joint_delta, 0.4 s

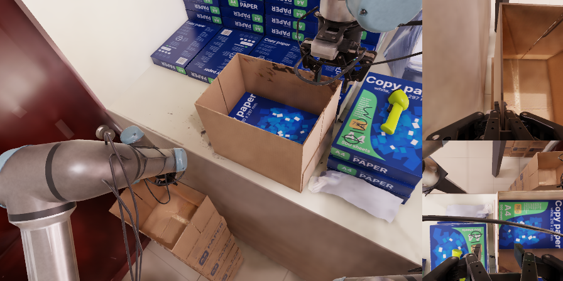R joints 80 -100 95 -85 -90 35, 433 -248 354, 0 0 -100, 71 70 0, 57. L joints 79 -38 96 -141 -101 -58, 617 265 -171, -15 -17 -97, -74 67 0, 5. Camera 3 -3 846, 60 6 -80, -19 -96 -22

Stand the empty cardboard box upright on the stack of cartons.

R500500500500500500499 L500502499500500500498
